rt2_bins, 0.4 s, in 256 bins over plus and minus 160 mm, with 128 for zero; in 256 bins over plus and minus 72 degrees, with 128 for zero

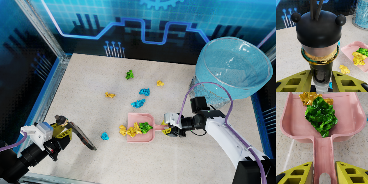R 354 -99 68, -11 80 -59, 99 10 -5, 24. L 260 260 244, 82 -44 -36, -45 -89 6, 23. Camera 174 -8 763, 45 7 -89, 13 -99 -1

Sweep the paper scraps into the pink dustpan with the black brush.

0 135 127 115 121 127 132 255 123 123 121 127 125 123 255
